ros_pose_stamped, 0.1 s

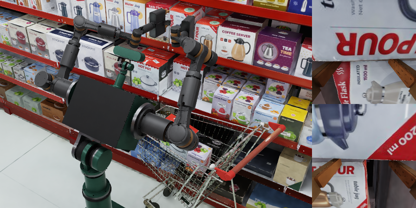R 830 -54 511, 98 19 1, 0 -2 100, 72. L 830 111 514, 100 -8 0, 0 2 -100, 72. Base. Head 0 30. Camera -827 -906 1237, 69 46 -56, 55 -83 0
right_pose: {position: {x: 0.8300, y: -0.0540, z: 0.5113}, orientation: {x: 0.453, y: 0.539, z: 0.552, w: 0.446}}
right_gripper: {position: 0.0719}
left_pose: {position: {x: 0.8300, y: 0.1106, z: 0.5139}, orientation: {x: -0.476, y: 0.523, z: -0.515, w: 0.484}}
left_gripper: {position: 0.0720}
base: {forward: 0.0000, left: 0.0000, turn_left: 0.000}
head: {pan: 0.000, tilt: 0.522}

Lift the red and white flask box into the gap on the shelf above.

right_pose: {position: {x: 0.8273, y: -0.0549, z: 0.5114}, orientation: {x: 0.452, y: 0.542, z: 0.555, w: 0.441}}
left_pose: {position: {x: 0.8284, y: 0.1117, z: 0.5148}, orientation: {x: -0.475, y: 0.525, z: -0.516, w: 0.483}}
left_gripper: {position: 0.0715}
base: {forward: -0.0002, left: 0.0002, turn_left: 0.000}
head: {pan: 0.000, tilt: 0.524}
